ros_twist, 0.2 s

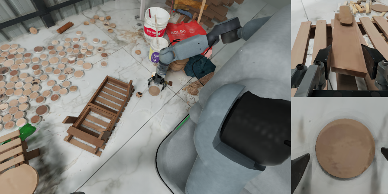R 346 -125 18, -15 27 -95, 87 50 0, 101. L 206 853 213, 33 86 -38, 93 -36 0, 42. Camera 84 395 933, 25 -40 -88, -69 -71 13

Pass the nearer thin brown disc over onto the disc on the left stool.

right_twist: {linear: {x: -0.006, y: 0.006, z: -0.027}, angular: {x: 0.00, y: 0.00, z: 0.00}}
right_gripper: {position: 0.098}
left_twist: {linear: {x: -0.038, y: 0.106, z: -0.031}, angular: {x: 0.00, y: 0.00, z: 0.00}}
left_gripper: {position: 0.028}
